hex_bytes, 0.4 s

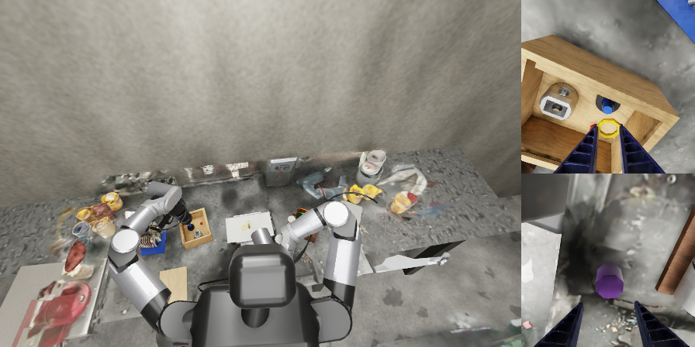R 25 1087 329, 1 100 0, -44 0 90, 53. L -371 1074 558, 2 100 1, -74 0 67, 23. Camera 1155, -1 78 62, 100 1 0

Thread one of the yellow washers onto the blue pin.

7FE8008017FF8048077A78018008958017FF7FED76
